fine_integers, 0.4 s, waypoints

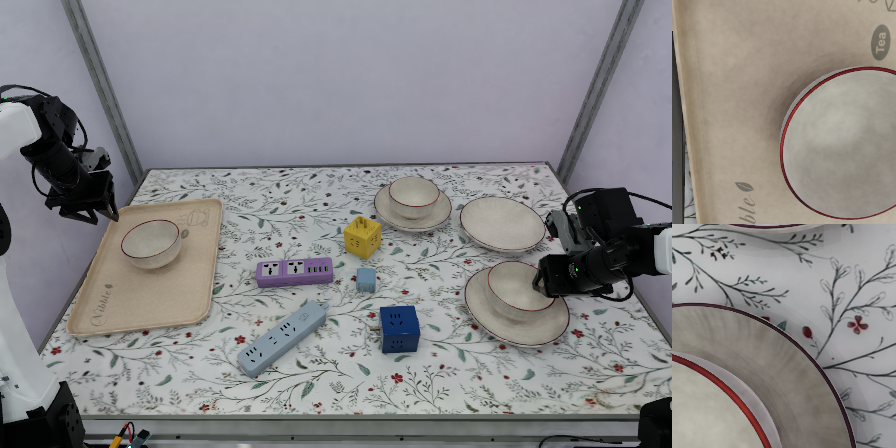R 296 -354 62, 47 12 -87, 7 -99 -9, 44. L 402 480 141, 21 -6 -98, 13 -99 9, 39. Camera -199 12 654, 75 3 -66, 1 -100 -2
29583,-35359,6198,-29394,-732,-7459,4440,40211,48000,14127,30453,2053,3208,3869

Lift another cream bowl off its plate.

29583,-35359,6198,-29394,-732,-7459,3971,40174,47995,13795,30454,2073,3033,3980
